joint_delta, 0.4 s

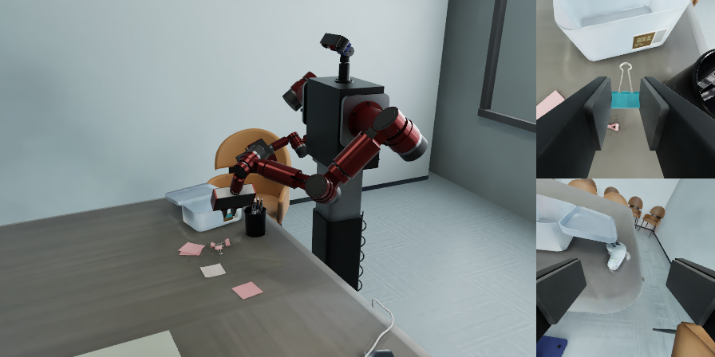R joints 51 -93 77 117 -50 -16 -155, 284 -429 139, 92 0 -38, 11 -96 27, 78. L joints -133 -98 144 -65 -52 68 39, 485 46 117, 2 -60 -80, -100 -3 0, 23. Camera 939 1740 890, -32 -88 -34, -94 34 0

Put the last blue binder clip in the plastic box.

L490503499485497512486477
